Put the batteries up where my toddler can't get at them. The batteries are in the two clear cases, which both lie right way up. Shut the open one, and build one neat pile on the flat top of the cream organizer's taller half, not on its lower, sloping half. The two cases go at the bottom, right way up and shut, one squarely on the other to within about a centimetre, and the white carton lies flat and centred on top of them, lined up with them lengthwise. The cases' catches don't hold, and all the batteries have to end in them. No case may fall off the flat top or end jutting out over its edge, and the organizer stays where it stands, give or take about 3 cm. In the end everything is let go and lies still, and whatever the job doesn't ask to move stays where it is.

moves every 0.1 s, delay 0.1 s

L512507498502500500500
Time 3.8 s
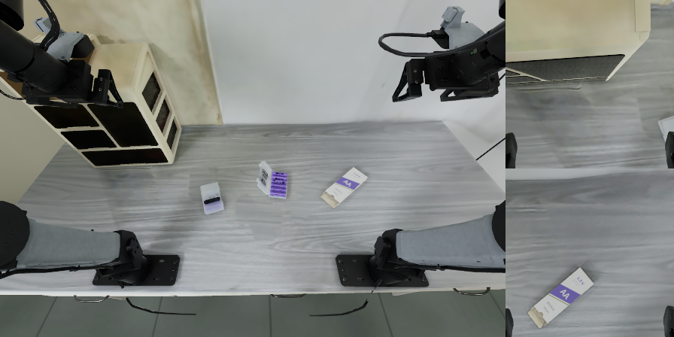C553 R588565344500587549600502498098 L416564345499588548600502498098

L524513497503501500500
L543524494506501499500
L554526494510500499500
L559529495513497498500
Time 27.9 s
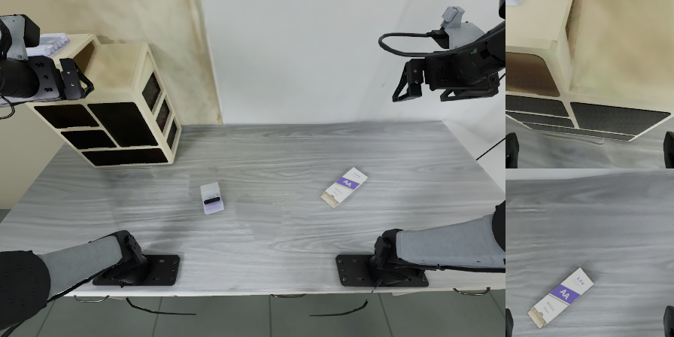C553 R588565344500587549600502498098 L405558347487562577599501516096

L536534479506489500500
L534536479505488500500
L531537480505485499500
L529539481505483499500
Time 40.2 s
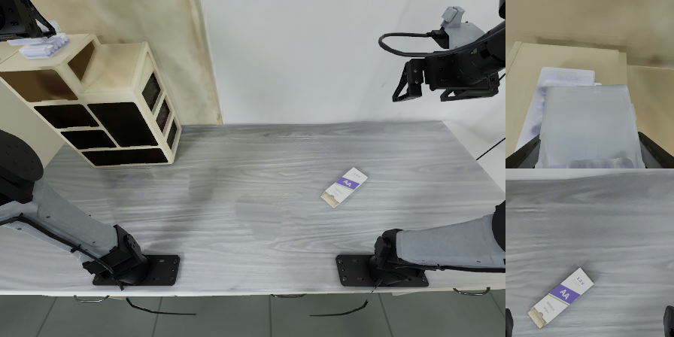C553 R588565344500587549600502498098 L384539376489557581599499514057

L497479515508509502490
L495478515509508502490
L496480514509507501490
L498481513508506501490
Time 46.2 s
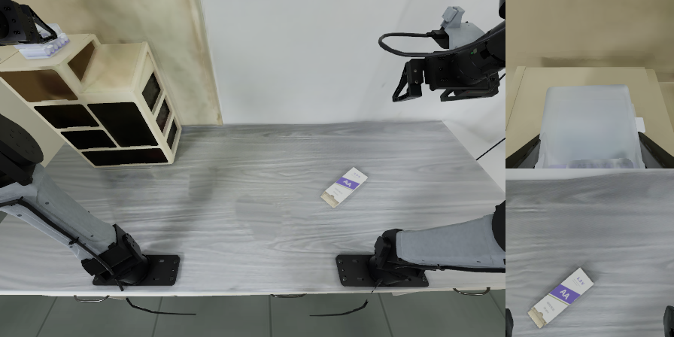C553 R588565344500587549600502498098 L376543385496553585600500505057

L504502499
L503502499
L503502499
L504502499
L503501499
L503502499
L503501499
L504502499
L503502499
L503502499
L503501499
L503501499
L503502499
L503502499499501499540
L503501499499501499540
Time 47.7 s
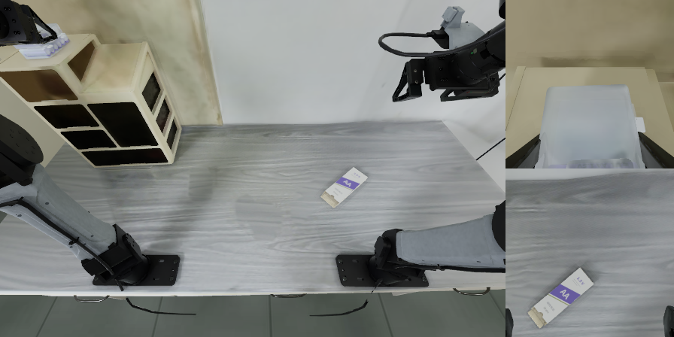C553 R588565344500587549600502498098 L377544385496553585600500505064

L503501500499501499525
L501497501
L500494502
L499493502503500501500
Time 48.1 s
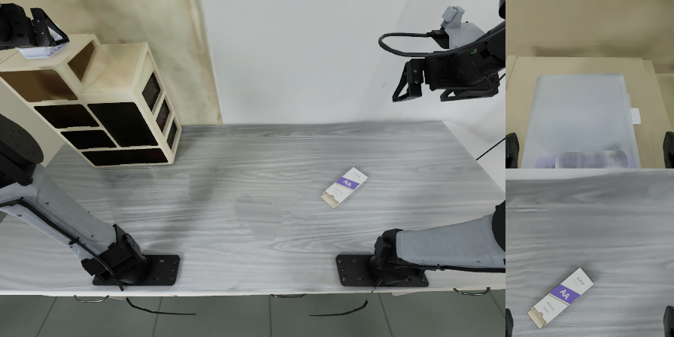C553 R588565344500587549600502498098 L378546384497556583600498504095

L499493503503500502500
L500482501503500502500
L501469498504500502500
L501461486504498502500
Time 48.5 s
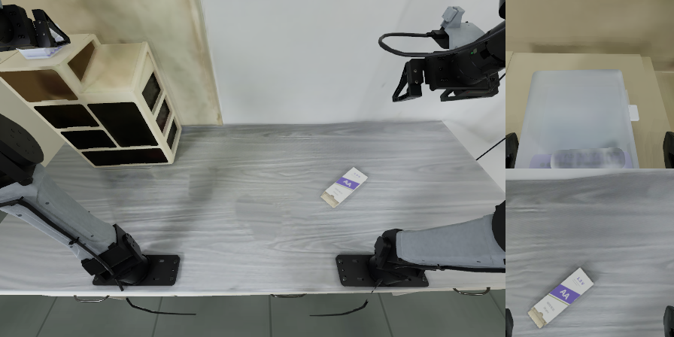C553 R588565344500587549600502498098 L378545384498556583600498504095

L503463473503495502500
L505478457501491500500
L506483444500488500500
L521487441502491501500
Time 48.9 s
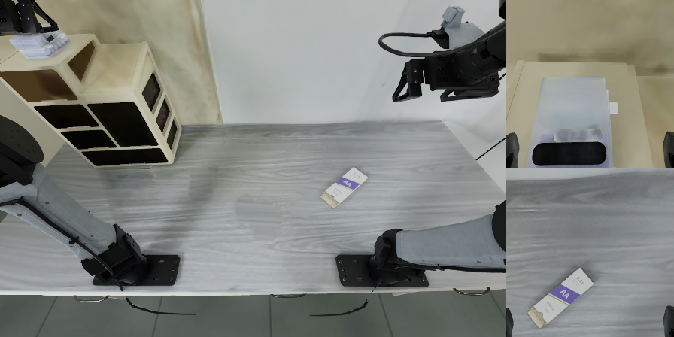C553 R588565344500587549600502498098 L380538377495556583600498507095

L535489446505495503500
L552502463505502502500
L560508479506507503500
L563510491507510503500
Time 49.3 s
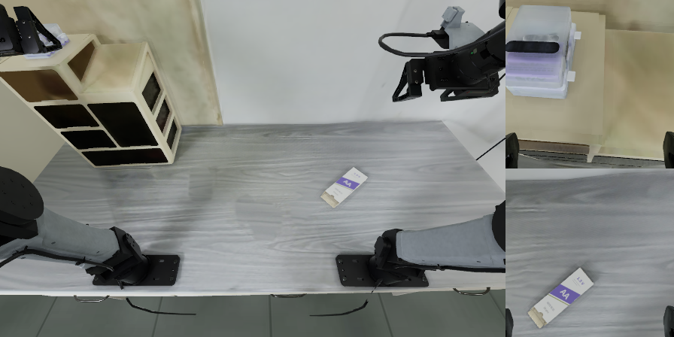C553 R588565344500587549600502498098 L395541358494558581600497509095

L560511494508509503500
L559509494509508502500
L559506493510508502500
L559505493510507501500
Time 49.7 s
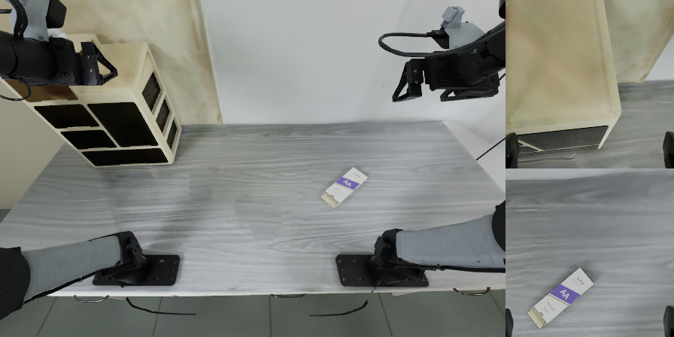C553 R588565344500587549600502498098 L421552353509559580600498491095

L558506494510506501500
L557507496509505499500
L556508497509503498500
L556508499509502497500
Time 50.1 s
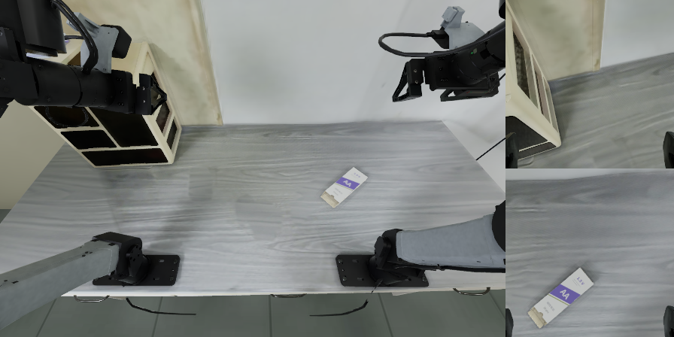C553 R588565344500587549600502498098 L445561346523559577596500472095

L558509499510502496500
L558509501510501495500
L559509502509501494500
L562509503509502493500
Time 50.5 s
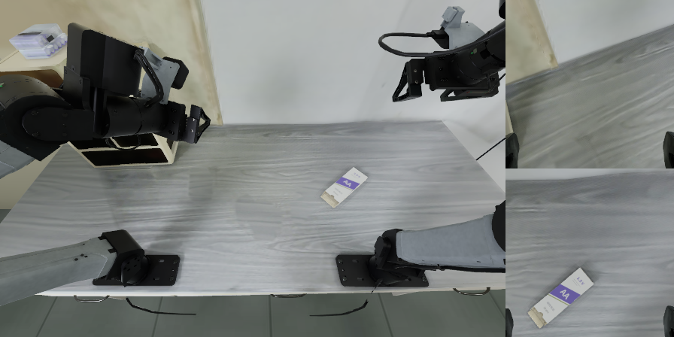C553 R588565344500587549600502498098 L468571341532559574591503458095

L564511503508503492500
L566513502508503492500
L568511501508504490500
L570511501507505489500
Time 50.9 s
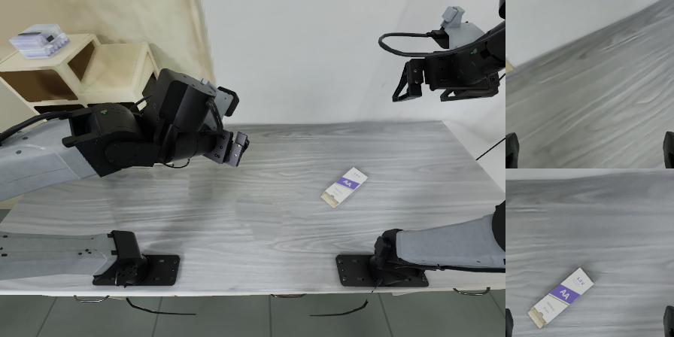C553 R588565344500587549600502498098 L489583337539560570585506448095

L571513501506506489500
L573514501506506489500
L574515499506507489500
L575515499505508489500
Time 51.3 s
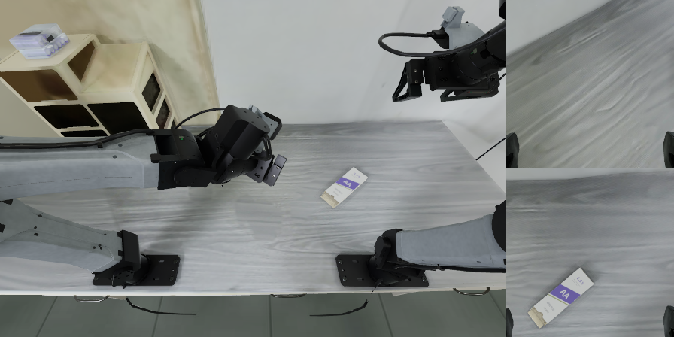C553 R588565344500587549600502498098 L510596333547559565579506439095

L576513499505508488500
L580509499505509487500
L583507498505510487500
L580506497504511487500
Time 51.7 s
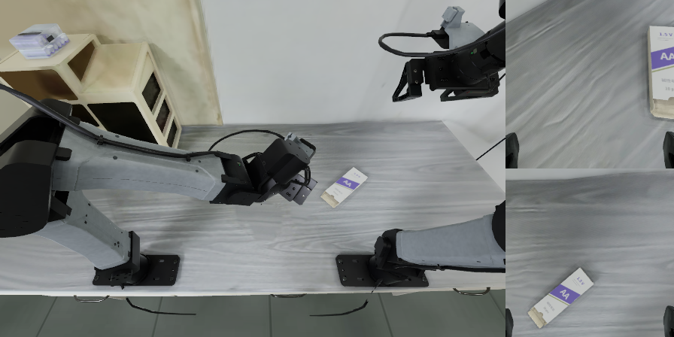C553 R588565344500587549600502498098 L530611330553560560572506431095

L574506497504510488500
L564503498503509489500
L557501498503508490500
L546497500503507491500
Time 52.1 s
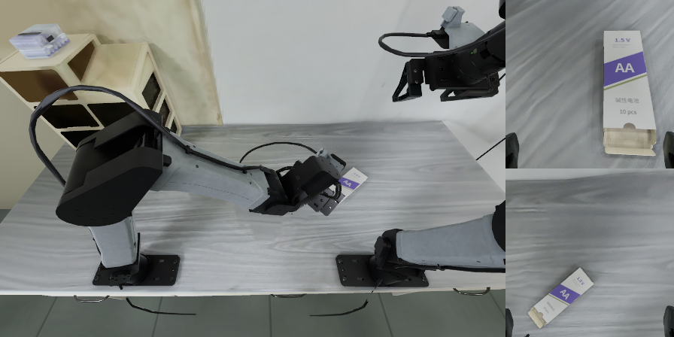C553 R588565344500587549600502498098 L549620327560558555565504424095

L538495501503505492500
L527491502503503493500
L520487503503502493500
L515485503502501493500
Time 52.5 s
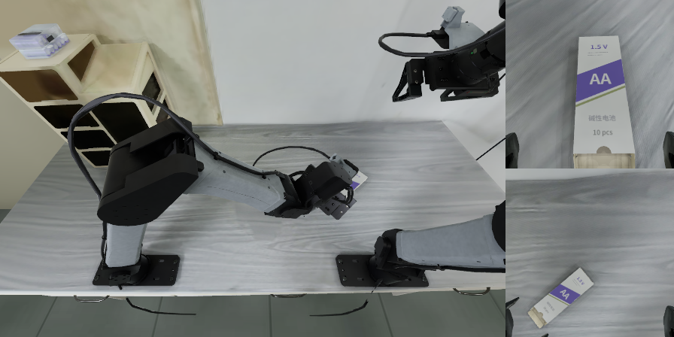C553 R588565344500587549600502498098 L557624326564557552562503421095

L514485504502501493500
L514486504502501494500
L514486505502501494500
L513486505502501494500
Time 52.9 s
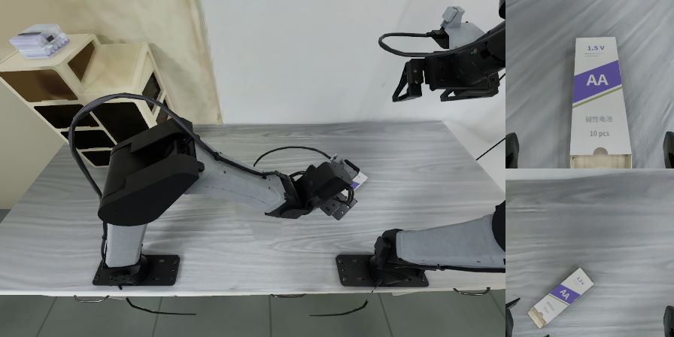C553 R588565344500587549600502498098 L557623326564557551561502421095

L513486505503500494500
L512487505503500494500
L512486506503500494500
L512487506503500494500
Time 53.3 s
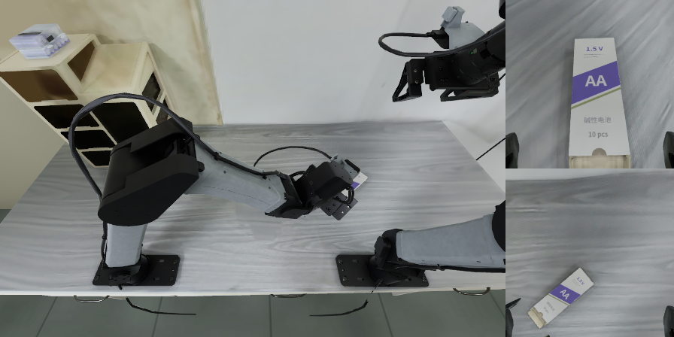C553 R588565344500587549600502498098 L558623326565557551561502421095

L512487505502500494500
L512487505502500494500
L512487505502500494500
L512487505502500494500
L512487505502500494500
L511489505502500495500
L507493504502500497500
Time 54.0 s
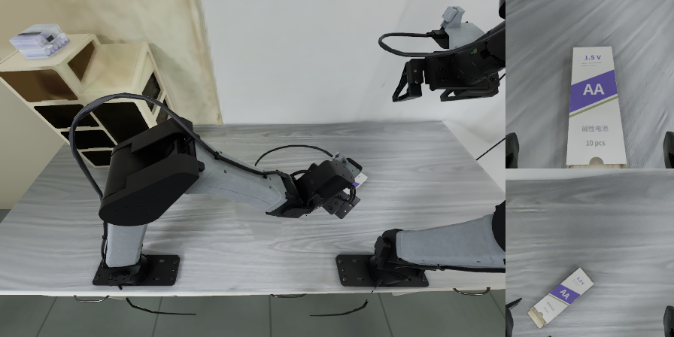C553 R588565344500587549600502498098 L559621326567554552561501421095

L503498502
hold
L500501502
L500501502
L500501502
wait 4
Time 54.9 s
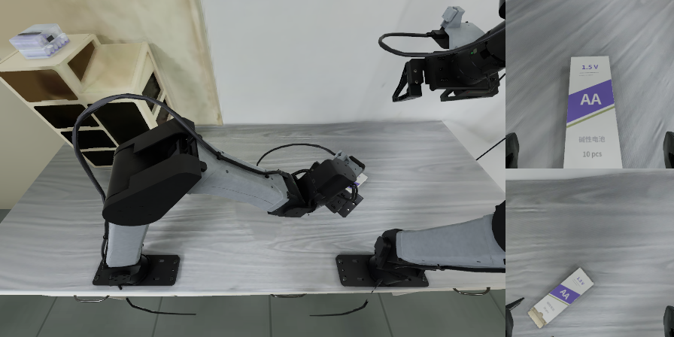C553 R588565344500587549600502498098 L561620327568552552560501420095

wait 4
L506509505
L512517509
L516525512
L514527513
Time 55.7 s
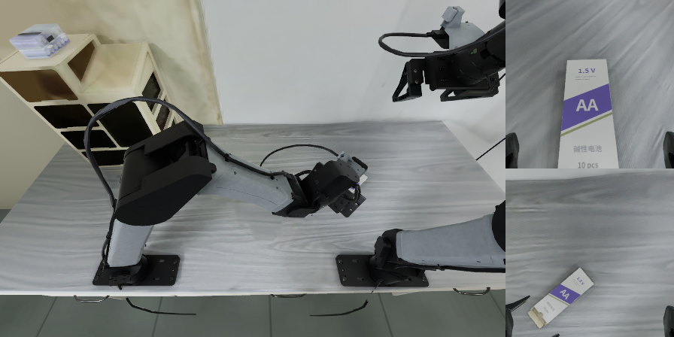C553 R588565344500587549600502498098 L564623328568552552560501420095

L512522513
L508510509
L507507506
L505506504
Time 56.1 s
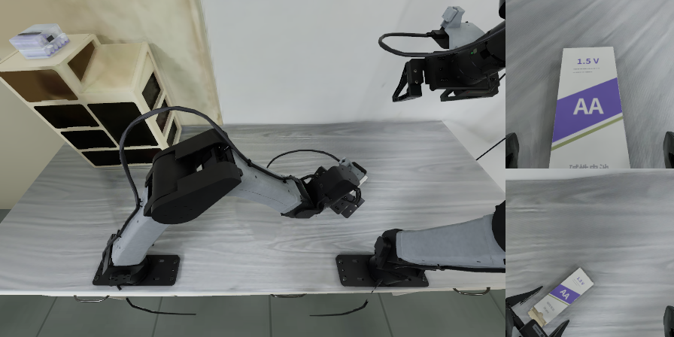C553 R588565344500587549600502498098 L567631331567553553561502421095

L505509504
L503512504
L502510504
L502508504
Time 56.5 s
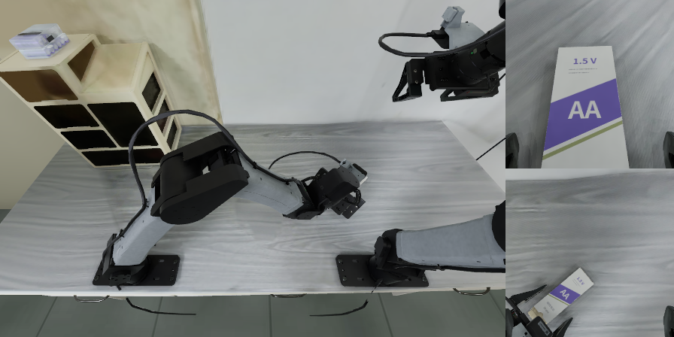C553 R588565344500587549600502498098 L569634332567552552561502420095

L502507504
L502507503
L501508503
L500506503
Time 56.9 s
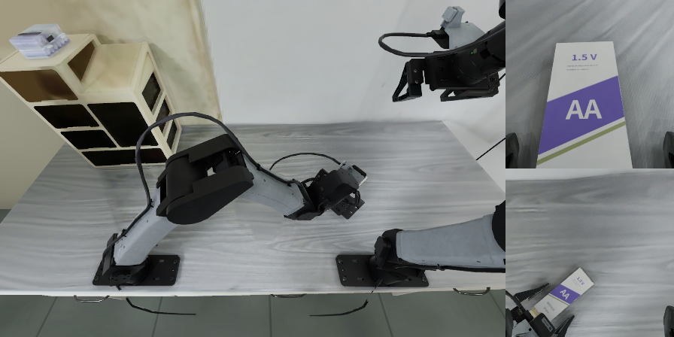C553 R588565344500587549600502498098 L569636332567552553561502421095

L499504502
L499503502
L499503502
L499503502
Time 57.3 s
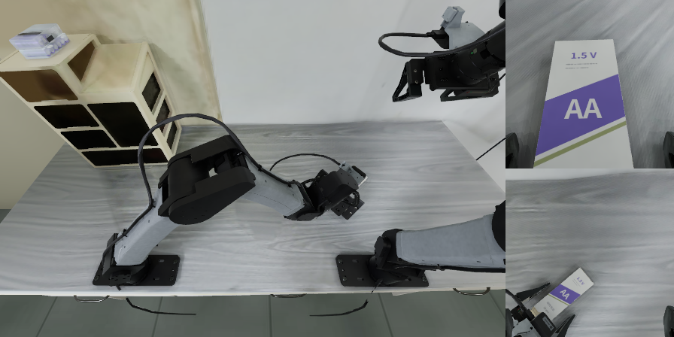C553 R588565344500587549600502498098 L570636332568552553561501420095

L498503502
L498503502
L498503502
L498503502
L498503502
L498503501
L499503500
L499503499
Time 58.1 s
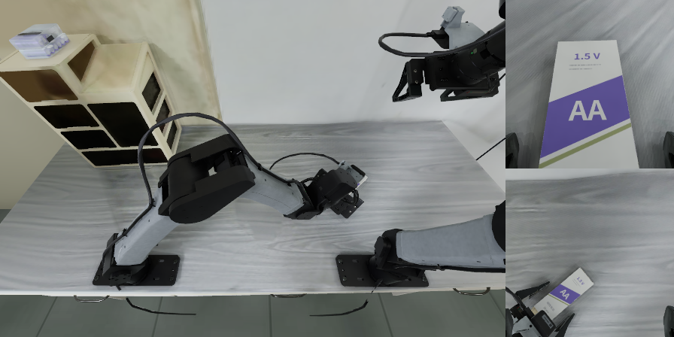C553 R588565344500587549600502498098 L570636333568552552561501420095

L499503499
L499503499
L499503499
L499503499
L499503499
L499502499
L499502499
hold
L499502499
L499502499
L499502499
hold
L499502499499500500460
L499502499500500500460
L499501499500500500471
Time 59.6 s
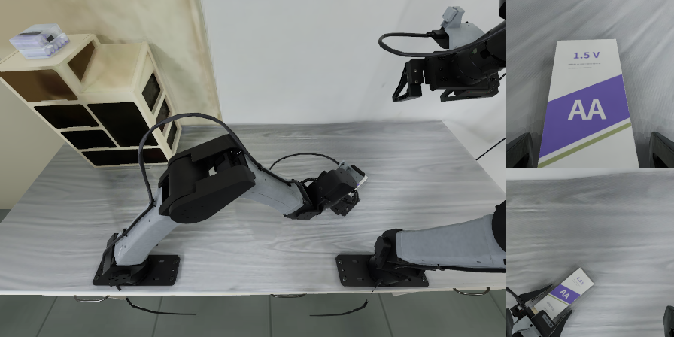C553 R588565344500587549600502498098 L570636333568552552560501420067

L499502499500500500491
L499502499499500501495
L499502499499500501495
L498502500500500501495
L499502499500500501506
L499502499
L499489499
L499475499
L493457501499498501500
L486438503
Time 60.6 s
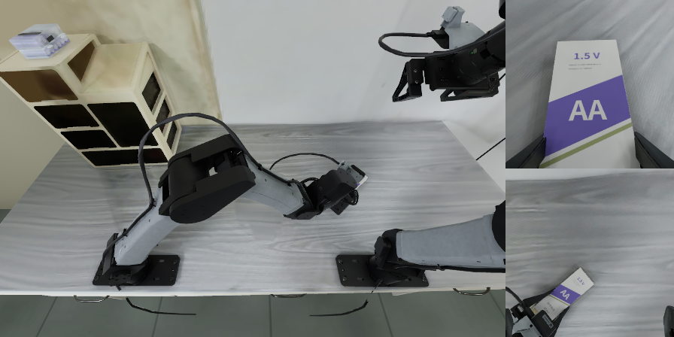C553 R588565344500587549600502498098 L569636333568552552560501420052

L470427508500494499500
L455423513501491497500
L441433516501488498500
L435445518500486500500
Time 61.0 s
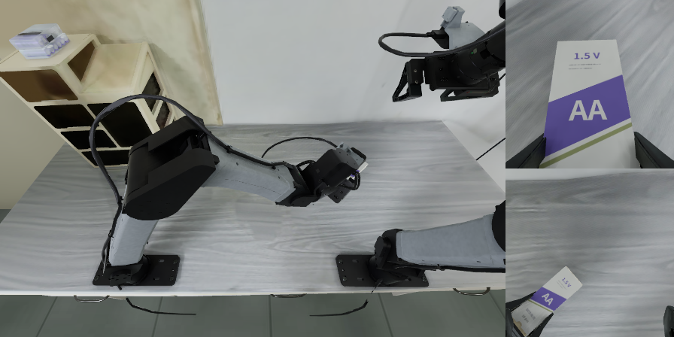C553 R588565344500587549600502498098 L561618335566552554563501422052

L433452518500485500500
L432453517499485500500
L432451516500485500500
L432449516500485500500
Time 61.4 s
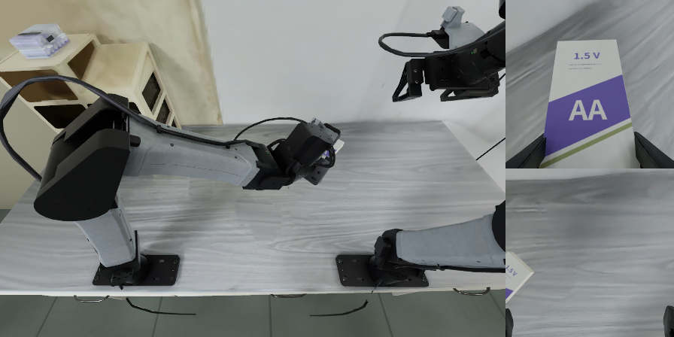C553 R588565344500587549600502498098 L542604340559551562572501431052

L431451515500485500500
L430455514499485501500
L428459513499485502500
L428462512498486502500
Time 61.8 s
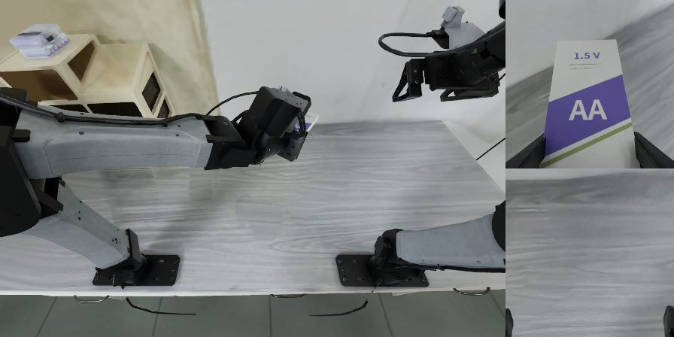C553 R588565344500587549600502498098 L524587347551549570581500441052

L427464511498486503500
L426465510498487503500
L435469507498489502500
L445470505499491501500
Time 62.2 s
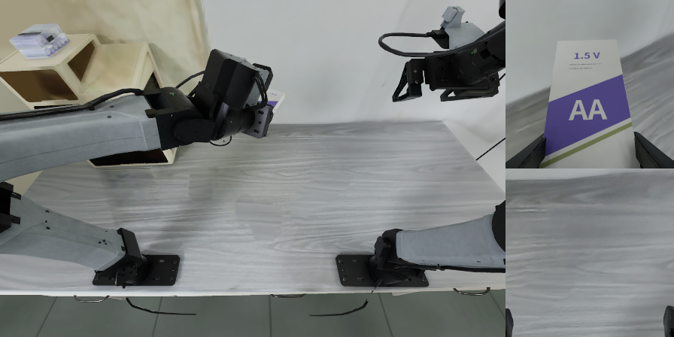C553 R588565344500587549600502498098 L502576353540550577589501453052

L454470503499494500500
L467476499500496500500
L466475499500497500500
L463473499500497500500
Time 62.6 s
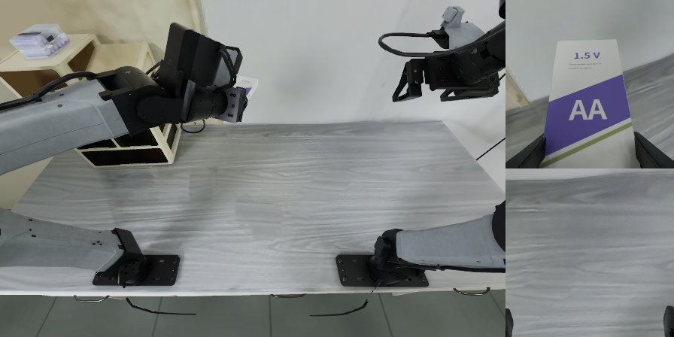C553 R588565344500587549600502498098 L489570356533551580592501461052

L457469502501496500500
L465471499502497499500
L466472497502498499500
L465474498501498500500
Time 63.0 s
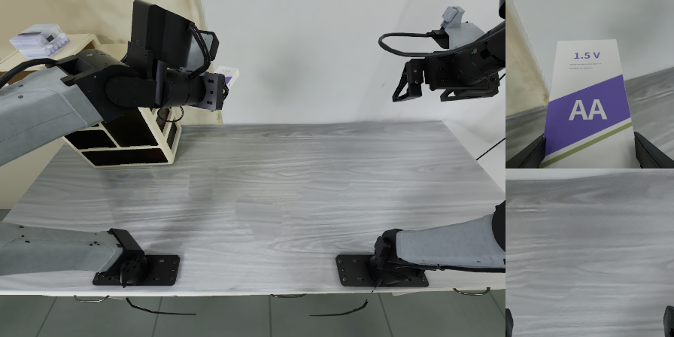C553 R588565344500587549600502498098 L478564359528551581594501467052

L458472501501496500500
L467474498501497499500
L468474495501498499500
L466475495501499499500
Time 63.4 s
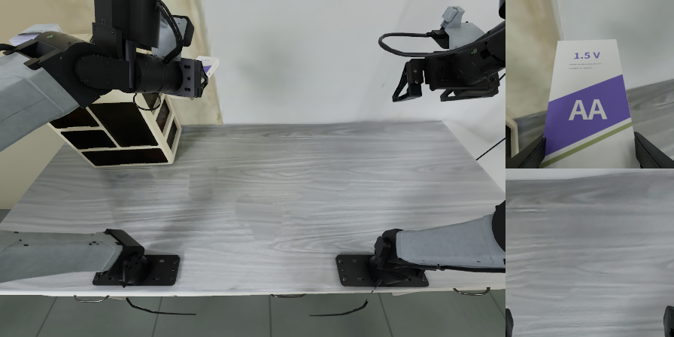C553 R588565344500587549600502498098 L467559362523551583596501473052

L459473498501497499500
L468476495
L471476494502500499500
L470477495502500500500
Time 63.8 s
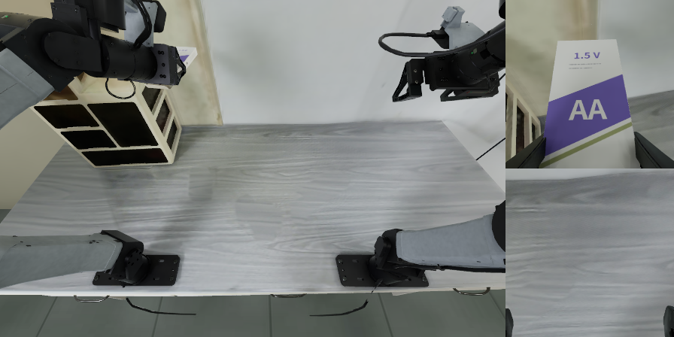C553 R588565344500587549600502498098 L455555365518551584598500479052

L462474497502498500500
L471476496
L474479496501500500500
L473483498500501500500
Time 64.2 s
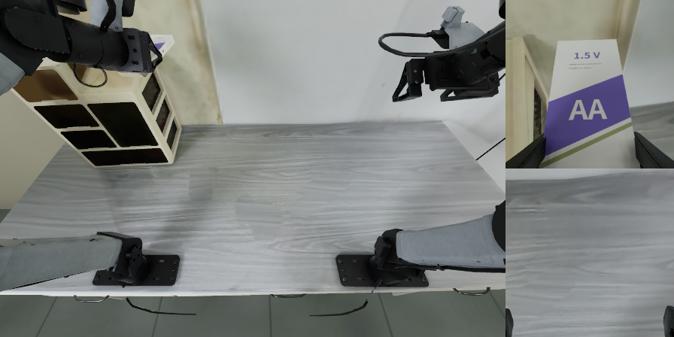C553 R588565344500587549600502498098 L443549367514549586599500484052

L465483500499499500500
L474484498
L477483496501501500500
L475483497501501499500
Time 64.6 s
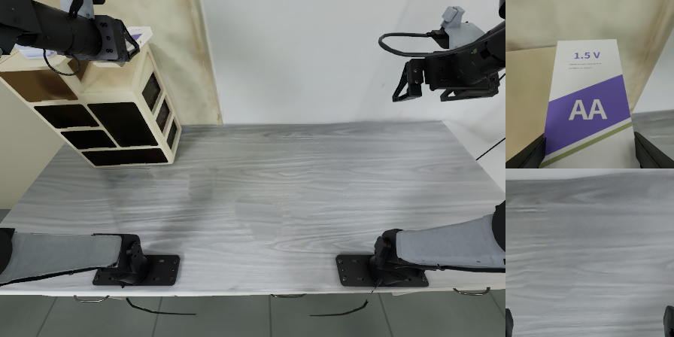C553 R588565344500587549600502498098 L431545370510550586599500489052

L467481499501500499500
L475483498
L478484498501501500500
L477485497500501500500
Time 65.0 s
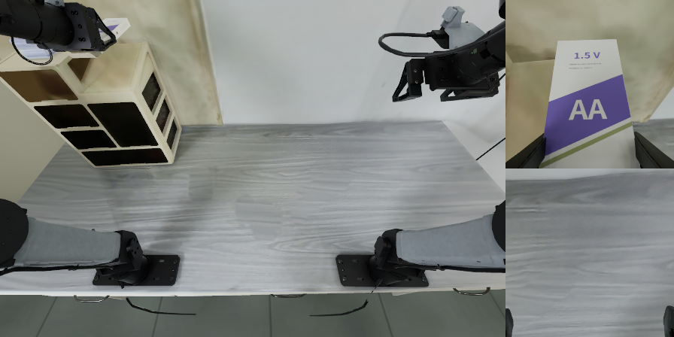C553 R588565344500587549600502498098 L419541373506550586600500493052

L470481499501500500500
L476484498
L478486498500501500500
L477486498500501499500
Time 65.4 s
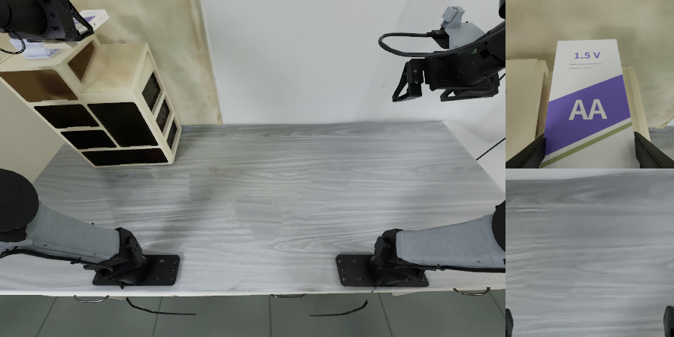C553 R588565344500587549600502498098 L407538375503550587600500497052

L469483500501500499500
L478487497
L480488498500501499500
L480487498500501499500
